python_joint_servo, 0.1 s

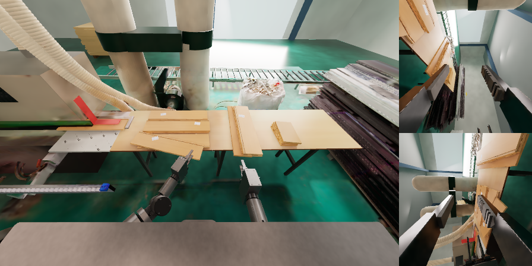R joints 69 -110 50 87 -108 -40 -6, 375 -205 447, 98 -3 -20, -20 -4 -98, 34. L joints -73 -115 129 -77 -26 -15 -34, 476 43 379, 88 -48 -2, 1 -4 100, 46. Torso joints 413. Base. Camera 84 2 1000, 67 -1 -74, 0 -100 1
right.servo_j([1.200, -1.911, 0.865, 1.524, -1.891, -0.704, -0.099])
right.gripper.move(0.034)
left.servo_j([-1.277, -2.008, 2.246, -1.341, -0.450, -0.264, -0.585])
left.gripper.move(0.046)
torso.move(0.413)
base.move(0.000, 0.000, 0.000)

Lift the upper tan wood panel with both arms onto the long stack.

right.servo_j([1.208, -1.892, 0.800, 1.499, -1.916, -0.783, -0.011])
right.gripper.move(0.033)
left.servo_j([-1.294, -2.007, 2.278, -1.299, -0.491, -0.322, -0.595])
left.gripper.move(0.045)
